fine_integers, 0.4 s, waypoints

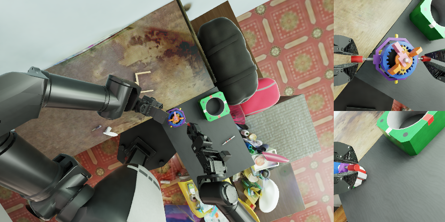R 382 -24 87, 20 51 -84, -90 -25 -37, 14. L 337 151 75, 9 -42 -91, -97 -25 2, 13. Camera 416 173 819, -8 -7 -99, 66 -75 0
38195,-2401,8668,-21144,14603,1830,1363,33713,15150,7537,22273,-17262,4779,1341

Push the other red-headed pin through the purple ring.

38188,-2567,8663,-20946,14661,1971,0,33771,14972,7811,22264,-17291,4755,0
